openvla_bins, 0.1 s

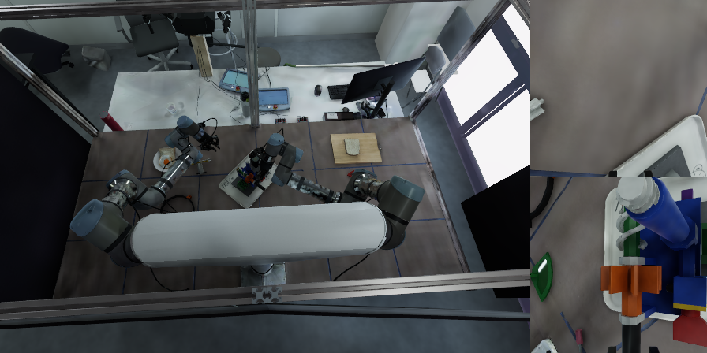R -32 17 1583, -30 69 66, 55 -44 71, 31. L -314 -182 1718, 45 39 80, 82 -55 -18, 24. Camera 1651, 0 -42 -91

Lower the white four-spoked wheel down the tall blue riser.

128 128 128 128 128 128 92 120 130 132 124 123 135 69
